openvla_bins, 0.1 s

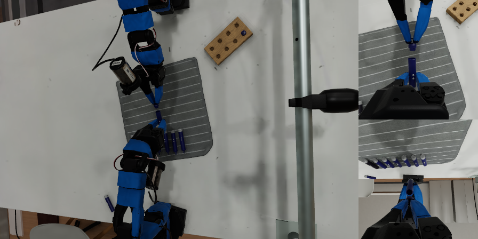R -48 -48 594, 18 84 52, 94 1 -35, 4. L -43 9 628, 30 -56 77, 94 5 -34, 11. Camera 665, -34 6 -94

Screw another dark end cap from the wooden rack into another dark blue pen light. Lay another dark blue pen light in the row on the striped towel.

128 128 128 128 128 128 0 128 128 128 128 128 128 0
